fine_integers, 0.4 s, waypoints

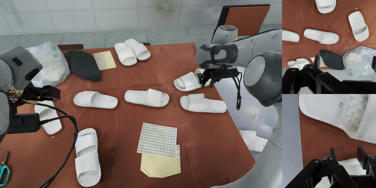R 664 -388 84, 0 1 -100, -10 100 1, 42. L 357 283 409, 49 1 -87, 0 100 1, 87. Camera -40 21 860, 66 -5 -75, -8 -100 0
66435,-38754,8428,-1535,31375,131,4186,35654,28285,40858,70,26267,104,8733

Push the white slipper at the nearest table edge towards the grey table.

67394,-38350,7704,-799,31407,32,4209,35655,28284,40858,70,26267,104,8734
